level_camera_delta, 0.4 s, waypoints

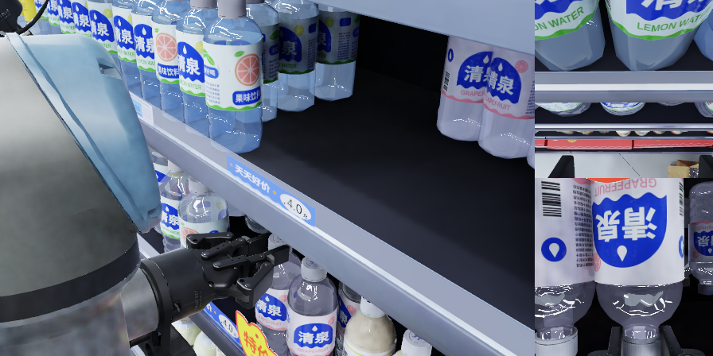R 6 418 588, 79 8 61, -61 0 79, 29. L -348 297 885, 36 89 29, 62 0 -79, 88. Camera 595, 0 47 88, 100 0 0

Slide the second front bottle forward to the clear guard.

R494499500500497500524
